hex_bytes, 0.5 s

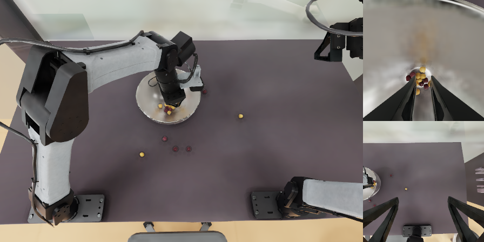R 349 306 318, -1 88 47, 100 0 2, 98. L -14 567 364, 16 99 4, 31 -1 -95, 29. Camera 617, 1 89 45, 100 -1 0

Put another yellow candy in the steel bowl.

8008008008008008000006429764CA7EA758934B22
